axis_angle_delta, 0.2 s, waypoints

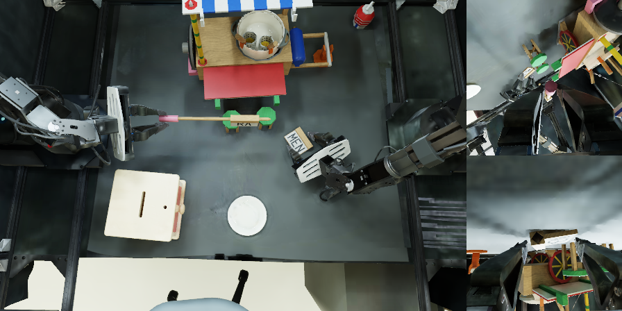R -13 -143 16, 60 37 -71, -53 85 0, 59. L -7 192 163, 36 -70 -61, 87 1 50, 14. Camera -239 26 818, 22 1 -97, 2 -100 -1

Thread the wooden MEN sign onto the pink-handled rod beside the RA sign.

right position: 0.1 0.2 -0.2; rotation: 0.07 -0.29 0.95 0.3; gripper: 6.0
left position: 0.0 0.0 0.0; rotation: 0.53 -0.60 -0.59 0.2; gripper: 0.0
